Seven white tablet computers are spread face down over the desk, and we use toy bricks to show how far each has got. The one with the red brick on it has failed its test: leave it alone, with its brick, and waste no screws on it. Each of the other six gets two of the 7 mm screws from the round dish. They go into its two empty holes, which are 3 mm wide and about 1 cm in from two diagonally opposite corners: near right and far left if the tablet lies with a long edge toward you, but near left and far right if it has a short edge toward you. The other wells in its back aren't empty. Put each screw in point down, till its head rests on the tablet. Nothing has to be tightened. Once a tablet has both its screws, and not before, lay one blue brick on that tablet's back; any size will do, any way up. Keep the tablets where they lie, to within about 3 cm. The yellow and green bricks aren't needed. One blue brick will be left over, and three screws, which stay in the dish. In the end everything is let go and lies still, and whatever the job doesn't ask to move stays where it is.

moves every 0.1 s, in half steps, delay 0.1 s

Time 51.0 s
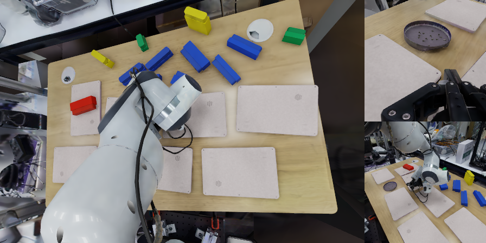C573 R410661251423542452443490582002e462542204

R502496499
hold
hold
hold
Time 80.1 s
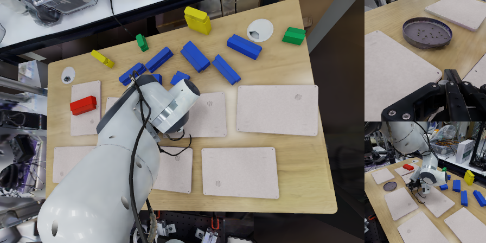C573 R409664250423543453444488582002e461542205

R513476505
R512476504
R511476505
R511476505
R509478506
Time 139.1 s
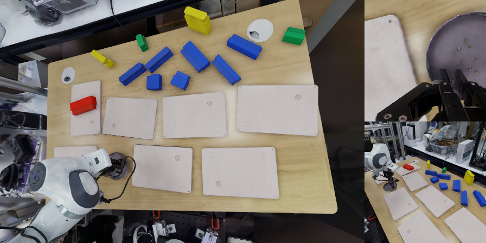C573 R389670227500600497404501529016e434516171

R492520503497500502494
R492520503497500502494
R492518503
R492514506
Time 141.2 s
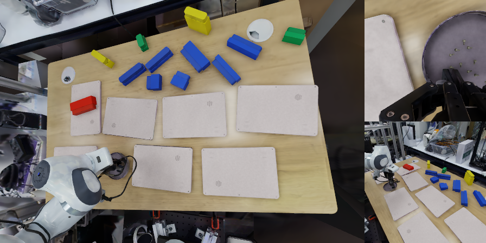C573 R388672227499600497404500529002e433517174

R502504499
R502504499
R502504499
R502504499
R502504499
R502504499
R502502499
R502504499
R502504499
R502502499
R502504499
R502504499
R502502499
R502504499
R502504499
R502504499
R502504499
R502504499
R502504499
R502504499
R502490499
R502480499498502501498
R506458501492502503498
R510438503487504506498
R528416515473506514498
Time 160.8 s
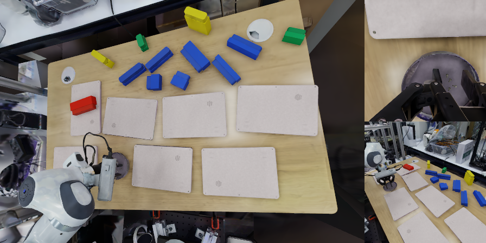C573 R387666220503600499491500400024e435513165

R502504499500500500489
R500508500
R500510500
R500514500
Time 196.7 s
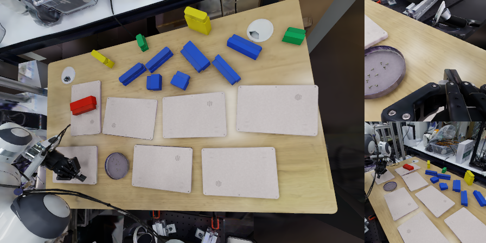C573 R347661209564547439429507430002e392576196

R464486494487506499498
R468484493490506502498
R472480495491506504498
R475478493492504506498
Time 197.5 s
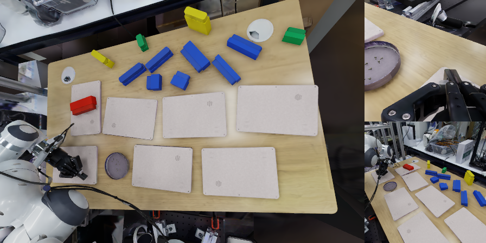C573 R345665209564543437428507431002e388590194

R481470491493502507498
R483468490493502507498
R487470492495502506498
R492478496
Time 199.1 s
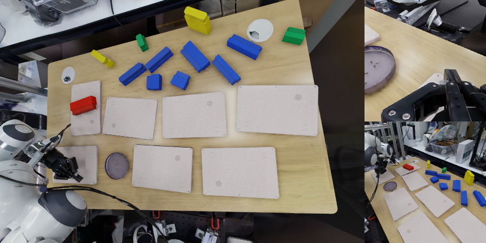C573 R343660208563543435427503432002e388588194

R496504501
R497504500
hold
hold
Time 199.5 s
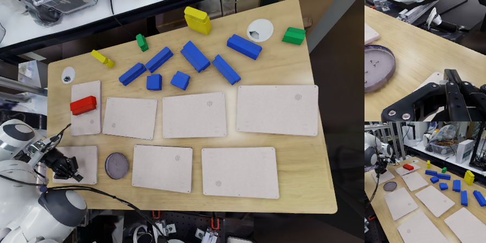C573 R343660208562543435427503432002e388588194

hold
hold
hold
hold
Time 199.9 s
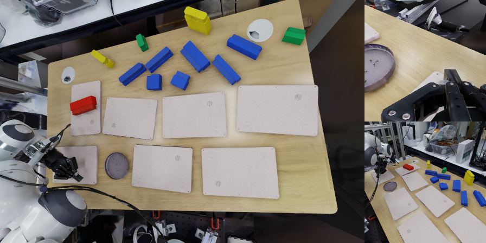C573 R343661208562544435427503432002e388588194

R511502495
R521502488
R532502480
R543498474
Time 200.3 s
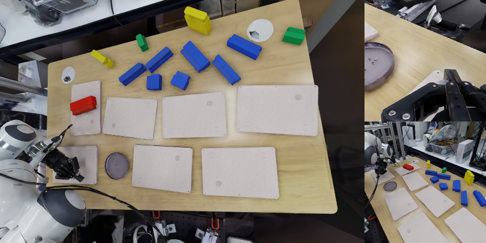C573 R344663207562544435427502432002e390584195

R545496473
R545496473
R537498476
R531502481
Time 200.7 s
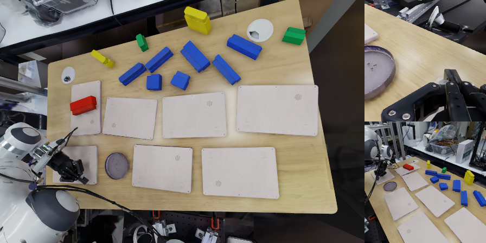C573 R350664204562544435427502432002e393576197

R521506485
R515508490
R508508494
R503506498
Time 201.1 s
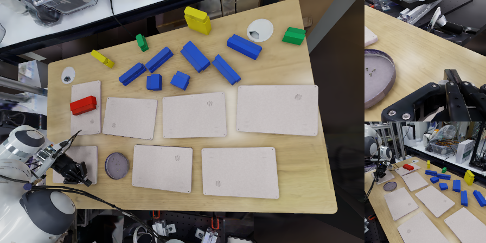C573 R352665202563543435427503431002e394573198

R502504499
R501504502
R500504503
R500504503
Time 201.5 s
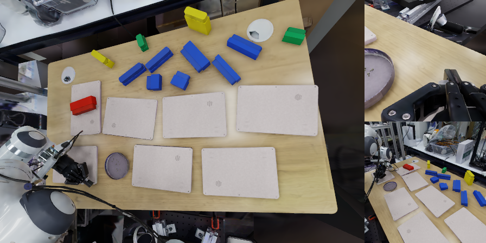C573 R352666202563543435427502431002e395573198

R500504503
R500504503
R501504504
R499504506
R499504506
R499504506
R498506504
R500506503
R498506501
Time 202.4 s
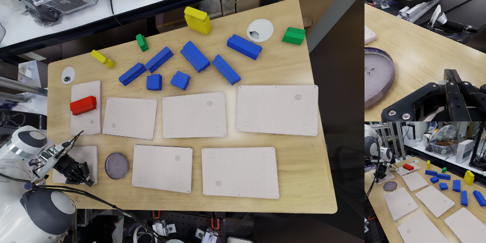C573 R353667202562544435427503432002e395573198

R498506501
R497506500
R497506500
R497506500
R497506500
R497506500
R497506500
R496504501
R496504501
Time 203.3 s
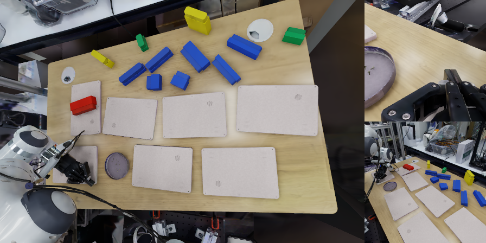C573 R353668202563543435427503432002e395573198

R496502501
hold
R496502501
R497502502
R496504501
R498504501
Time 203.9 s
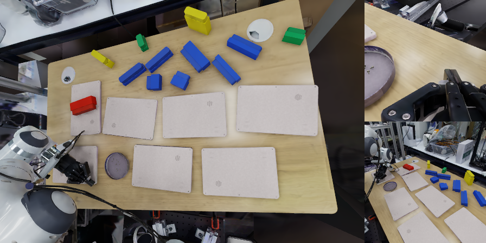C573 R353668202563543435427503432002e394574198

R498504501
R497506502
R497506502
R497506502
R497506502
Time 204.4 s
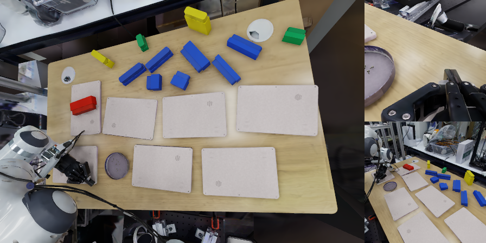C573 R353668202563543435427503432002e394574198

R497506502
R497506502
R497506502
R497506502
R497506502
R497506502
R497506502
R497506502
R497506502
R497506502
R497506502
R497506502
R500500500
R502494499
R502490499
R502486499
R497480502
R492474503
R481468511
R475464513
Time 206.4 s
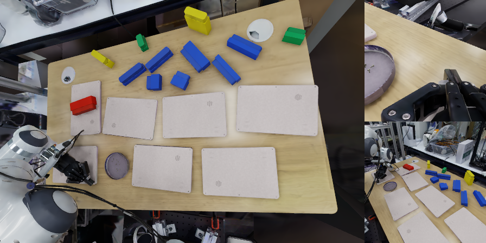C573 R351667204562545435427503432002e394575198

R483466507
R485470506495500496498
R488474504494500495498
R489476505494500495498
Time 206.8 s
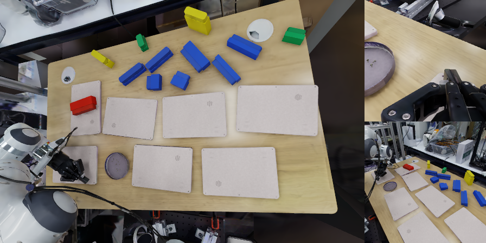C573 R346664206561546436427503432002e392578197

R494480502494500495498
R494480502495500493498
R495480503495500493498
R493478505497500495498
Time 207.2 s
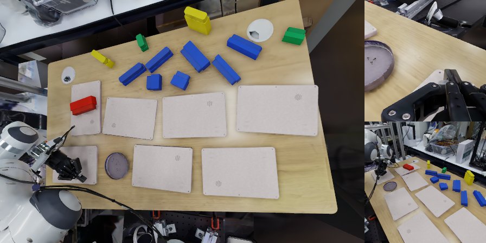C573 R344664207562545436427503432002e390582196

R495478503495500496498
R495478503495500496498
R498480504495500496498
R501482502495498496498
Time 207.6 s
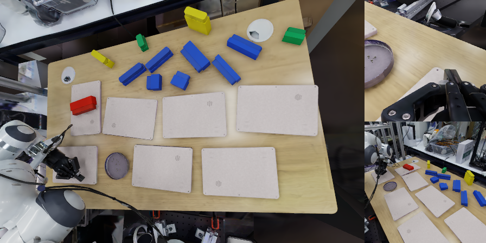C573 R342663208561545435426503432002e388587194

R504484499
R506484498
R509484499
R512482499
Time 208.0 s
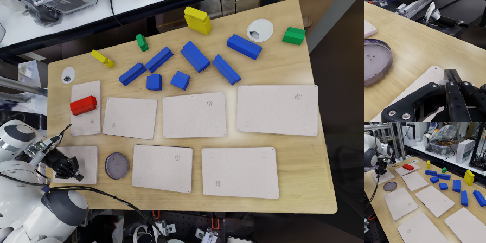C573 R342663208562545435426503432002e387590193

R510484500
R507488500
R504494499
R503496500
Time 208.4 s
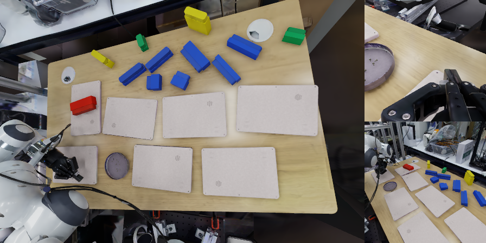C573 R343661208563543435427504432002e387591193

hold
hold
hold
hold
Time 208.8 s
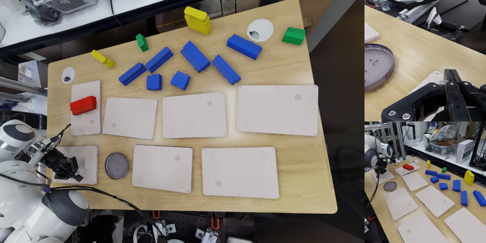C573 R343661208563543435427503432002e388590194

R511500495
R521502488
R533504481
R542502476
R545500473
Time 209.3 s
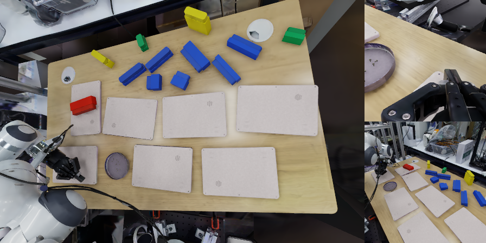C573 R345663207563543435427503431002e389586195

R544498469
R537500469
R530504469
R520506473
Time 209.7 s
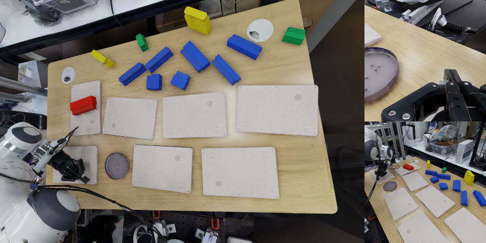C573 R351664205564542435428504431002e392577197

R513508476
R506508481
R504508485
R501508487
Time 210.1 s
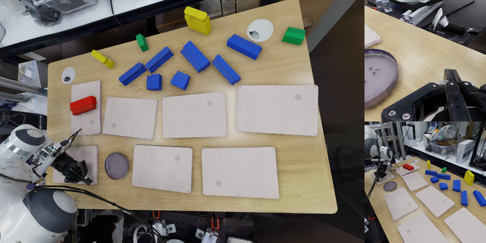C573 R352665204564542435428504431002e393576198

R500506490
R499506491
R499506491
R499506491
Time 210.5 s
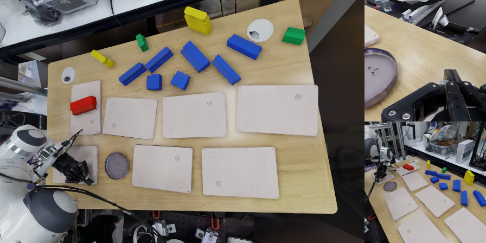C573 R352666203564542435428504431002e393575198

R499506491
R499506491
R500506493
R500504493
R501500494
R499498496
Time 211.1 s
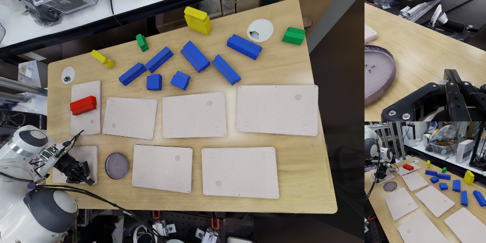C573 R352668203563543435427503431002e394575198

hold
R499500498
hold
hold
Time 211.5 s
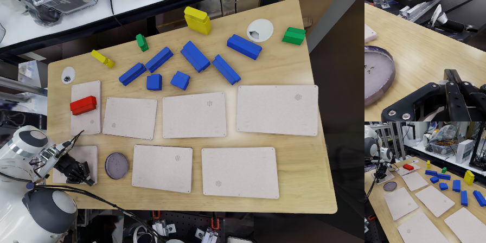C573 R352668202563543435427503431002e394574198

hold
R498502501
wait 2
R498504501
R498504501
R498504501
R500504500
R500506500
R500506500
R500506500
R500506500
R500508500
R500508500
R498508501
R498504501
R498504501
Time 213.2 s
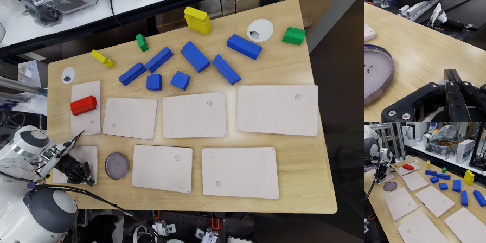C573 R352668202563543435427503432002e394575198

R498504501
R498504501
R498504501
R498504501
R498504501
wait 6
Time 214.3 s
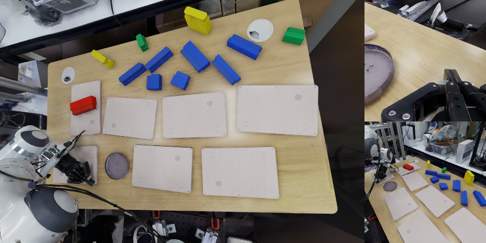C573 R352668202563543435427503432002e394575198

hold
hold
hold
R498500501503500500514
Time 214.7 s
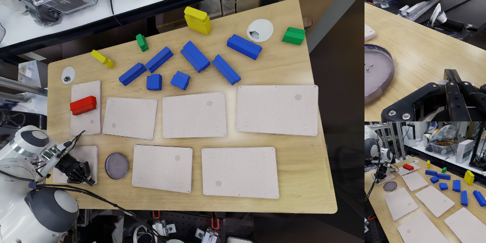C573 R352668202563543435427503432003e394575198

R500496500503500500508
R496494501501500502513
R489494495
R488492496500502503524
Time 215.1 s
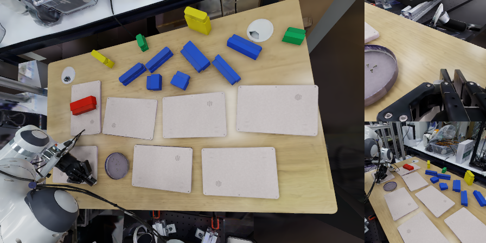C573 R353668204564543436428504431019e394575198

R488492496500502503519
R487492495500502503516
R490492492498502501507
R491492491
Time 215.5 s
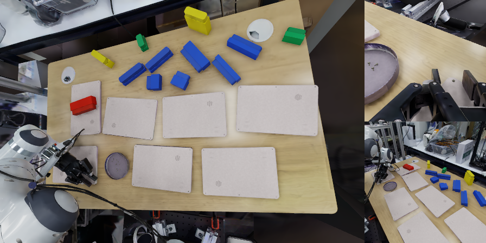C573 R353668204563543436428504431036e394576198

R491492491
R491492491
R493492490
R494492492
R499492496
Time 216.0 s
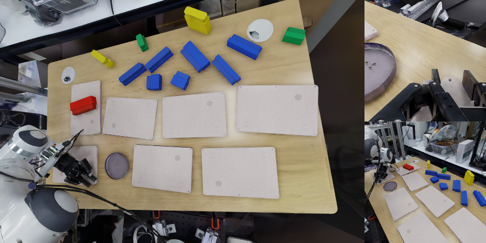C573 R351668203563543436428504431037e393576198

R503492500
R504492502
R507494503
R507494503
R506494501
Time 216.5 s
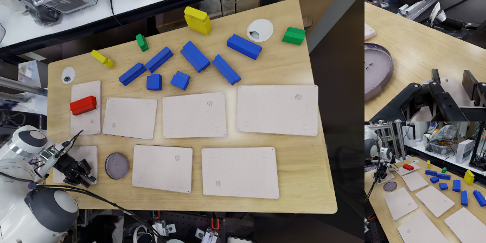C573 R351668203562543435427503432037e393576198

R504494499
R504494499
R503494498
R503494498
R503484498501498502500
R504476499
R510466500505496511500
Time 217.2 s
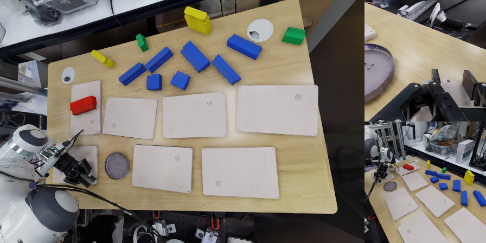C573 R351667203562544435427503432037e395573198

R517460503508496519500
R531460510516492533500
R548462515520488542500
R572466523526482550500
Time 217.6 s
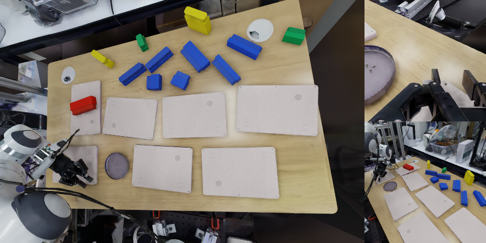C573 R351663204557553437427498432037e400562198

R594470526531476554500
R614478530538470557500
R624484530540468557500
R631492525544464555500
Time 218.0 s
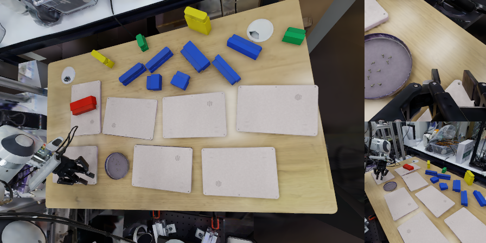C573 R359660211542576450433488427037e414539192

R631498525545464554500
R623502526549462551500
R614504527550460550500
R597506522546462544500
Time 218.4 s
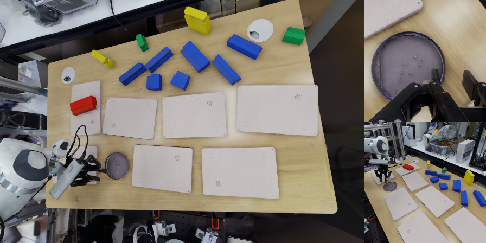C573 R374662216523593472446488416037e428521178

R580506517542466539500
R556506510535472532500
R537506508530476525500
R522504507523478518500
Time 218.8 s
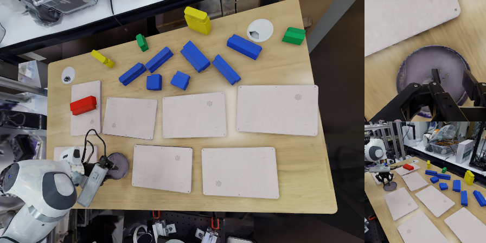C573 R384665218509599490457495410037e433514166

R510504508516482513500
R504502509511484509500
R499502513510486508500
R499500513509486506500
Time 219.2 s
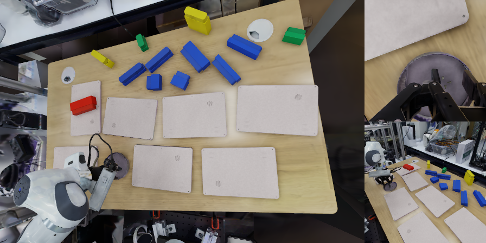C573 R385666217505600495459497409037e434513164

R498500514508486504500
R499498513507486503500
R498498514507488503500
R498498514507488503500
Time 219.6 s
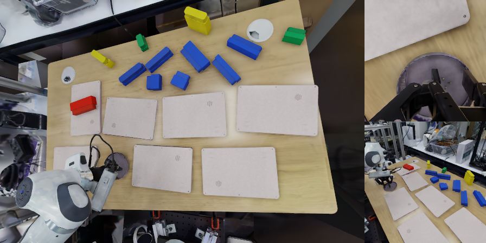C573 R385667217504600496460498408037e434513164

R498498514507488503500
R498498511504488502500
R500498507503492500500
R501498504
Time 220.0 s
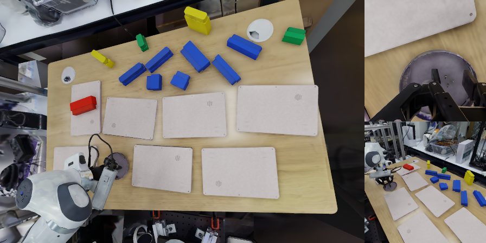C573 R385666218503600498464499407037e434513164

hold
hold
hold
R500500500500500500479
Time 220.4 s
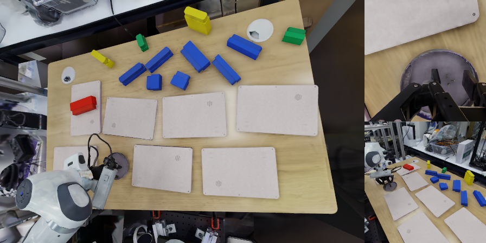C573 R385666219503600499465500406035e434513164

R500502500500500500479
R500504500500500500482
R500506500500502500492
R500508500
